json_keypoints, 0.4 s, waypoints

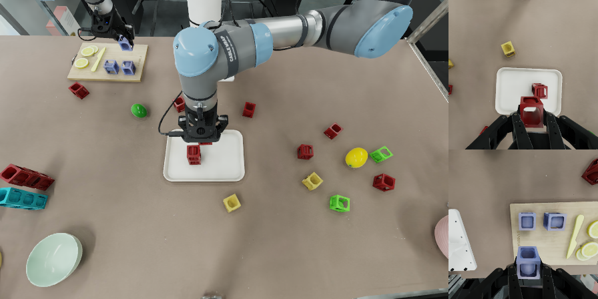R -5 -362 109, -26 1 -97, -7 -100 0, 45. L 515 -10 172, 0 1 -100, -1 -100 -1, 45. Camera 804 10 700, -41 7 -91, 5 100 5
{"right": {"points": [26.4, -363.6, 225.3, -2.4, -329.3, 109.2, -6.8, -394.6, 109.5]}, "left": {"points": [515.4, -11.4, 292.1, 514.5, -42.9, 171.8, 515.2, 22.4, 172.4]}}

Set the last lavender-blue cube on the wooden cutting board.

{"right": {"points": [26.1, -362.8, 197.3, -4.1, -348.4, 81.4, -5.8, -373.5, 81.4]}, "left": {"points": [523.4, -35.3, 270.2, 522.8, -46.9, 150.1, 523.1, -21.8, 150.3]}}
